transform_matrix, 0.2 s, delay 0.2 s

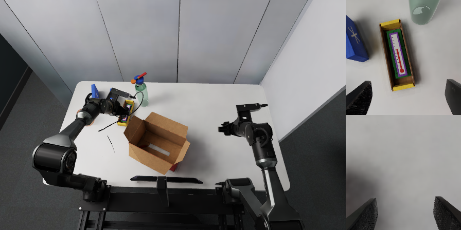R 223 -292 259, 54 2 -84, 7 -100 2, 59. L 356 235 169, 48 -10 -87, -29 -96 -5, 78. Camera -158 -40 978, 51 1 -86, 2 -100 0
right matrix: 0.841 0.073 0.536 0.223 0.070 -0.997 0.025 -0.292 0.537 0.017 -0.844 0.259; gripper: 0.059
left matrix: 0.831 -0.285 0.477 0.356 -0.271 -0.957 -0.100 0.235 0.485 -0.047 -0.873 0.169; gripper: 0.078

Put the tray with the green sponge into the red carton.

right matrix: 0.830 0.069 0.553 0.227 0.062 -0.998 0.031 -0.290 0.554 0.009 -0.833 0.263; gripper: 0.060
left matrix: 0.897 -0.195 0.397 0.351 -0.187 -0.981 -0.059 0.247 0.401 -0.021 -0.916 0.126
